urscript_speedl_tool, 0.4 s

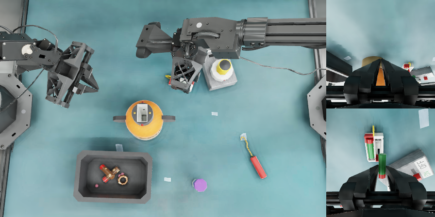R 86 713 247, 12 99 -4, 36 -1 93, 12. L -166 697 200, 44 89 -14, 37 -4 93, 0. Camera 781, 2 98 20, 100 -2 0

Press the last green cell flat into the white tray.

speedl(in_tool([-0.002, 0.000, 0.011, 0.00, 0.00, 0.00]), a=5) # right
rq_move(255) # right
speedl(in_tool([0.000, 0.000, 0.002, 0.00, 0.00, -0.01]), a=5) # left
rq_move(255) # left
